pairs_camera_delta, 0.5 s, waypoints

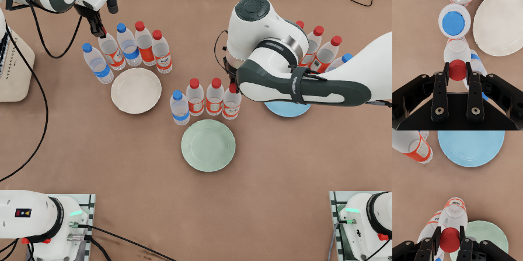R 127 -141 914, 5 30 95, 49 82 -28, 31. L -325 -340 988, 2 31 95, 24 92 -30, 30. Camera 1048, -2 -31 -95

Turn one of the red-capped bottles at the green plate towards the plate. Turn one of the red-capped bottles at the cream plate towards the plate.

R: position x=+1 y=+0 z=-14 rotation rx=+0.8 ry=+12.1 rz=+41.1 grip=-31 | L: position x=-1 y=-3 z=-12 rotation rx=+0.4 ry=+11.5 rz=+35.0 grip=-30
